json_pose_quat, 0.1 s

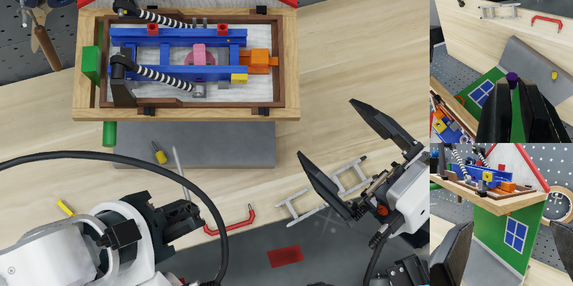R 240 -89 248, 86 51 8, 50 -86 11, 69. L 201 65 235, 20 -57 -80, -10 80 -60, 9. Camera 116 59 791, 26 -6 -96, -24 -97 0
{"right": {"position": [0.240, -0.089, 0.248], "rotation": [0.154, -0.644, -0.217, -0.718], "gripper": 0.069}, "left": {"position": [0.201, 0.065, 0.235], "rotation": [0.079, -0.077, 0.945, -0.308], "gripper": 0.009}}

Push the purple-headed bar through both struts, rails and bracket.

{"right": {"rotation": [0.155, -0.644, -0.217, -0.717], "gripper": 0.070}, "left": {"position": [0.196, 0.062, 0.265], "rotation": [0.073, 0.006, 0.932, -0.355], "gripper": 0.000}}
